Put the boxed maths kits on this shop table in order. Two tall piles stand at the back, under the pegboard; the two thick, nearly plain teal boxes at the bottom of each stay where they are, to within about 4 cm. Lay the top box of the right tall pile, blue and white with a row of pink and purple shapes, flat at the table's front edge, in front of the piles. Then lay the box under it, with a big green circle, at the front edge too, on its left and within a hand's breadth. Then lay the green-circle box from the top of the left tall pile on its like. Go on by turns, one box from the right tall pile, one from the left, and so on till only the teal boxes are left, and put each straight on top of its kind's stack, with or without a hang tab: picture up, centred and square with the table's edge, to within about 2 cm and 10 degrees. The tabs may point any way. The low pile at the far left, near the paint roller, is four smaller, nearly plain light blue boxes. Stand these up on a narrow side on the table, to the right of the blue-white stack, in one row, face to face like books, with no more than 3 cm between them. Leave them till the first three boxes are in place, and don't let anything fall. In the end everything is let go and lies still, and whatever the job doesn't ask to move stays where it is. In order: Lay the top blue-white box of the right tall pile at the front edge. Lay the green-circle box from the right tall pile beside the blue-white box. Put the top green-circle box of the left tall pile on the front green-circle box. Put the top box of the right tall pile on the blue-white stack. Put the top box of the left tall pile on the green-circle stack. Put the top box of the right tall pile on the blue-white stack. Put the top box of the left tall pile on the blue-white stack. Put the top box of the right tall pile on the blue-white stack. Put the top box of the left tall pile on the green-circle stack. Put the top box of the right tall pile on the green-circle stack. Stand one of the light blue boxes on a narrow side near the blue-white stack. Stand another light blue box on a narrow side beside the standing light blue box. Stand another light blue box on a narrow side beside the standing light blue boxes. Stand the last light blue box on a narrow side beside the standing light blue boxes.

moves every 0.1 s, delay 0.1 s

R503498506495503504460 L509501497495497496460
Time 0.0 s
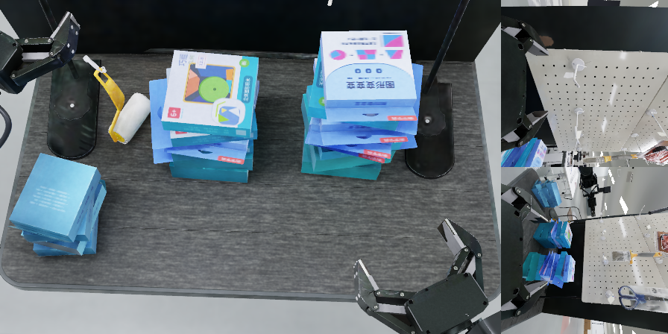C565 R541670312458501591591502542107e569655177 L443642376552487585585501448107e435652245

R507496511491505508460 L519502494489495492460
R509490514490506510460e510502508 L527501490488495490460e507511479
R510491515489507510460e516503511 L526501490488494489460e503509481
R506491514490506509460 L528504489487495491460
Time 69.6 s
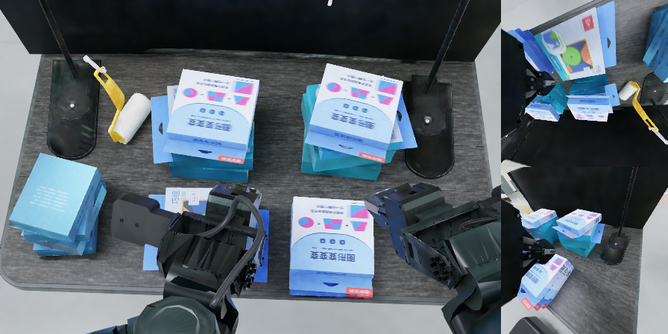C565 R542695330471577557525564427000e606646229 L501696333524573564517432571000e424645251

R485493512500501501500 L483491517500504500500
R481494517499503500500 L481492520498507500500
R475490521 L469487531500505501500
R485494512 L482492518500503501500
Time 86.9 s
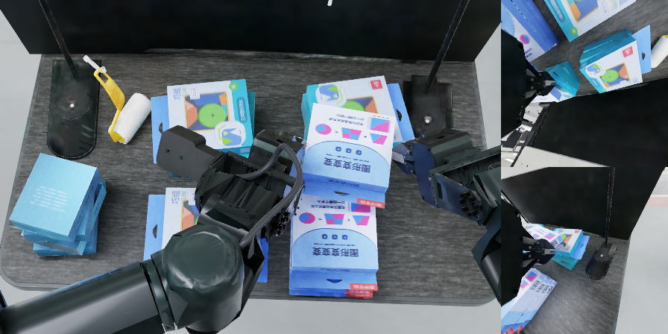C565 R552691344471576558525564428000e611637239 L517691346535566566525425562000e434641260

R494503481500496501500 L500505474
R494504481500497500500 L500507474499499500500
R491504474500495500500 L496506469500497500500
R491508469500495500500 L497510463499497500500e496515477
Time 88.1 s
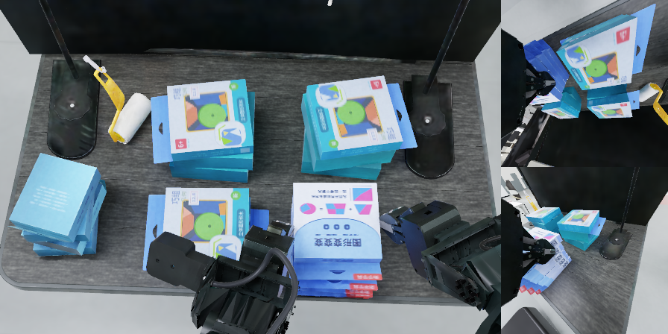C565 R548701325466576555532564430000e616638227 L513702322529567569519426564000e430651245

R508501496 L492499501
R511499498 L489498502
R512484500 L487484503
R512471501 L487472503
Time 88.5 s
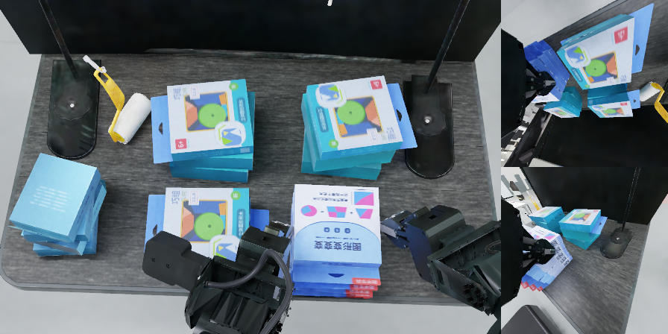C565 R548700323464576553533564430000e618637226 L512700321531567568520426564000e428650245

R510479503e505496495 L491479505
R507494504e501501496 L492495505
R506503501 L492503503
R507503501 L492503503
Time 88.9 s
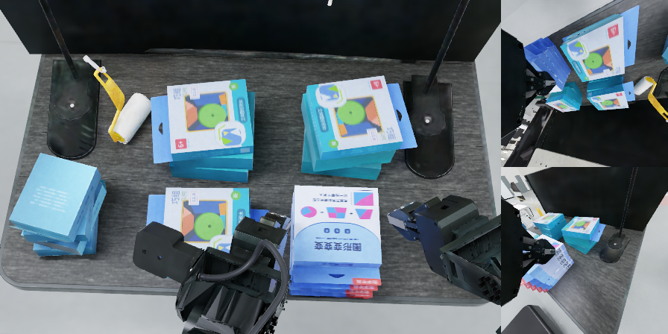C565 R549693323464576554533565431000e620635225 L511693322532566568519425564000e426648246

R507503501 L493502503
R507503501 L493502503
R506502501 L495502502
R504501501 L496502501
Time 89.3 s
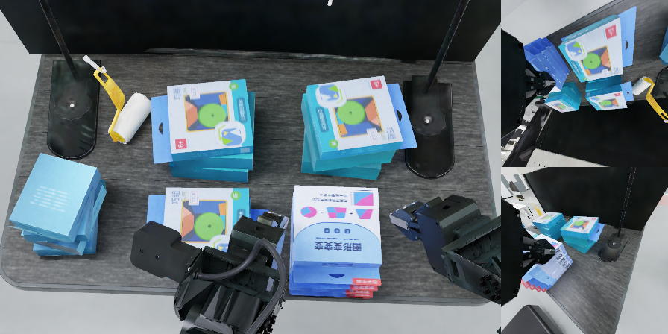C565 R550693323465576554533564431000e620635225 L510694322531566568519425564000e426648246

R502501500 L498501501
hold
hold
hold
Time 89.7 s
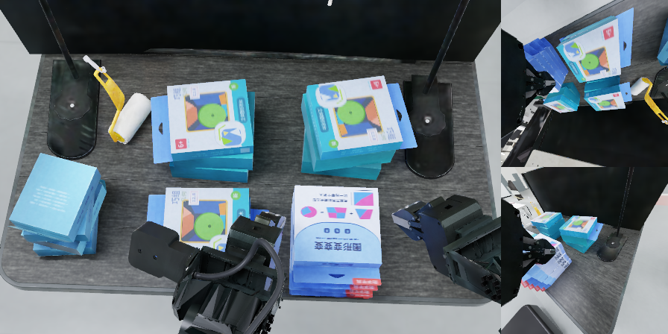C565 R551694323465577554533564430000e619635226 L510694322530567568520426564000e425648246

hold
R489499510 L489498510
R478498520 L478497520499500500500
R479495519 L477496520
R482497520 L478496520500499501500
R478498524 L476499521498500501500
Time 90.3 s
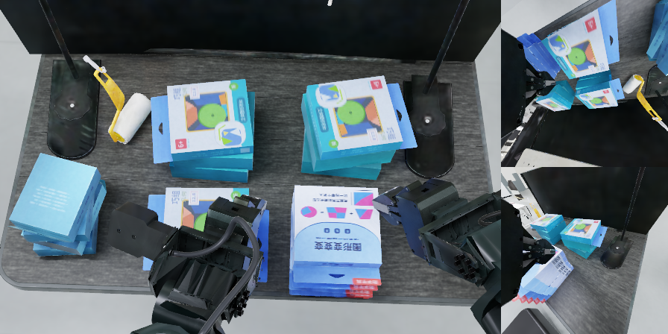C565 R544693330465577554533564430000e613639231 L503694328530567567520426565000e420645247

R476498524 L473497524
R477498524 L472497524498500501500
R476499525 L472498524497500501500
R477498524501501501500 L472497525498500501500
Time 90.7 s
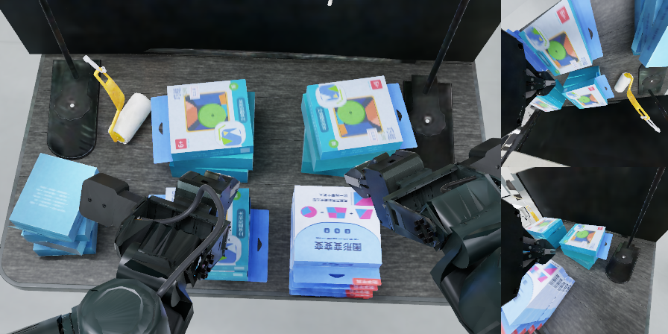C565 R535693339465577554532564430000e604642240 L493694337530571564521429568000e415641249

R478498524e473506518 L473498523498500501500
R476499525 L471498524497500501500e493493502
R477498524 L473498523e494494502
R479499525 L472500523498499501500
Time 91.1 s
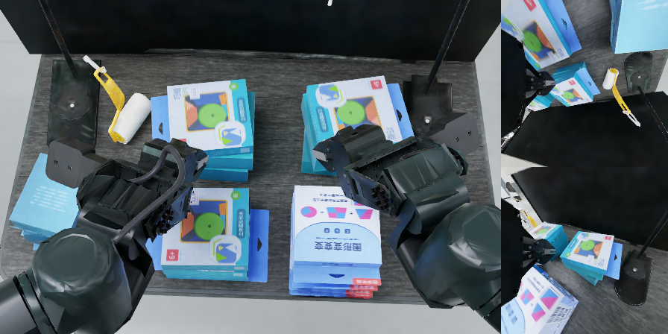C565 R525693349465576555531564430000e593644248 L482693346529573561523432570000e411637251

R477500524 L473501522
R478499522 L474498522499500501500
R487499514500501499500 L484498514
R490500512 L487499512
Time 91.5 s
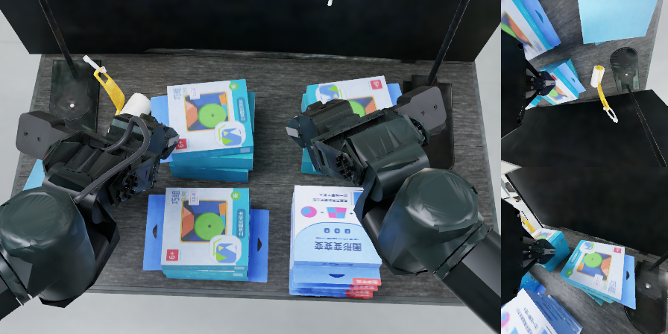C565 R517693357466576555531564430000e583642256 L472694354529575559524434572000e409634253

R488501512 L489502510499500500500
R488500511 L487501511
R490500509 L491500509
R492500507 L493500507
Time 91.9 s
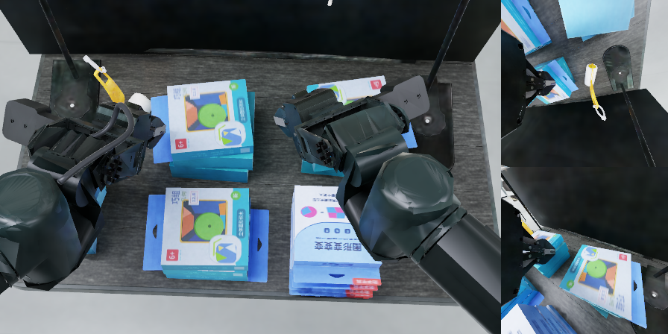C565 R513694361467577555531564430000e577641259 L468694358528576559524435572000e409633254

R493500506 L494500506
R494500505 L495500506
R493500505 L495500506
R492499505e496492508 L496500505
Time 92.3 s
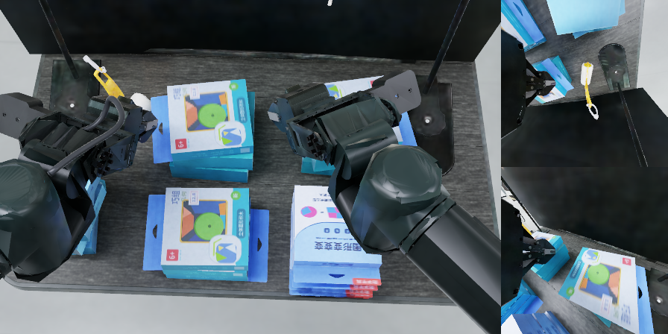C565 R511695364467577555531564430000e574640261 L465695360528576559524435572000e409632255

R494499504e499492508 L497499504
R499499504 L500499502
R500499502
hold
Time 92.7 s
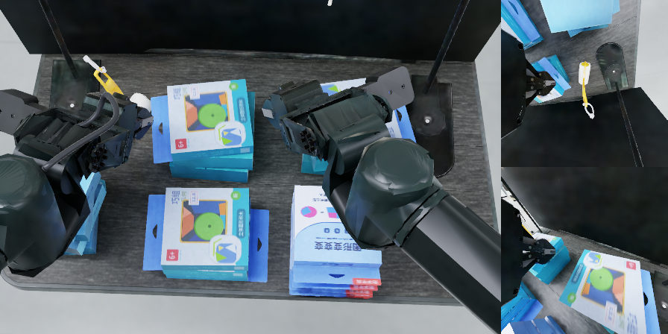C565 R509695365467577555531564430000e573638263 L464695361528576559524435572000e409631256

R498499500
R498499500
R499499500
R499499500
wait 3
R496505507 L501505507
R493510513 L502511514
R496515507 L504515509
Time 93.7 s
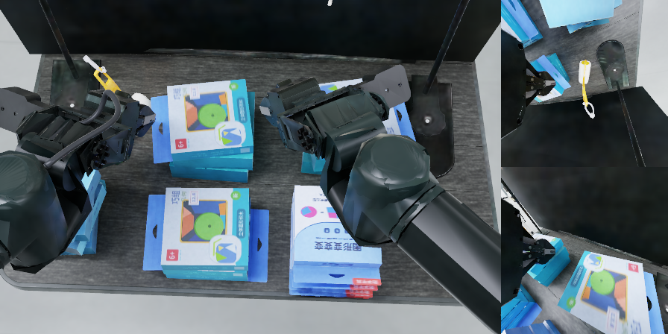C565 R507696367466576555531564430000e571637264 L464696363528576559524435572000e411632257

R501518501 L506517502
R501519498 L506518498
R498517498 L504517498
R496512498 L504512499
